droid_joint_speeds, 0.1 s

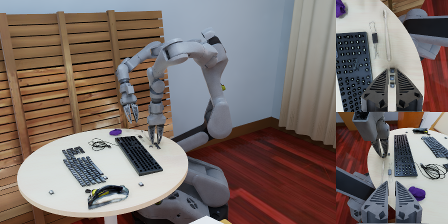R joints 16 -34 -102 -91 42 -18 57, 293 88 83, -24 53 -81, 91 40 0, 26. L joints -59 60 153 -141 -85 59 6, 154 252 19, 3 2 -100, -94 -33 -3, 27. Base. Camera 102 1923 809, -1 -94 -34, -100 1 0

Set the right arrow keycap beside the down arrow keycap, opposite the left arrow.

[0.00, 0.00, 0.00, 0.00, 0.00, 0.00, 0.00, 0.77, 0.02, -0.03, -0.03, 0.02, -0.04, -0.01, 0.00, 0.77, 0.000, 0.000, 0.00]
